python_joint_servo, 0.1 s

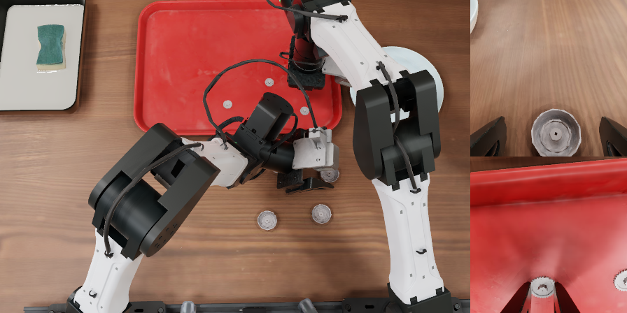R joints 18 143 119 -68 1 114, 450 -110 16, -2 -2 -100, -99 12 2, 16. L joints -42 125 59 20 45 36, 267 -144 24, -10 -86 -50, -99 11 1, 65. Camera 17 29 913, 30 0 -95, -2 -100 0
right.servo_j([0.314, 2.492, 2.078, -1.188, 0.018, 1.988])
right.gripper.move(0.016)
left.servo_j([-0.727, 2.177, 1.030, 0.346, 0.789, 0.626])
left.gripper.move(0.065)

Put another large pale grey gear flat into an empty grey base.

right.servo_j([0.314, 2.493, 2.082, -1.193, 0.016, 1.988])
right.gripper.move(0.012)
left.servo_j([-0.726, 2.196, 1.022, 0.362, 0.789, 0.628])
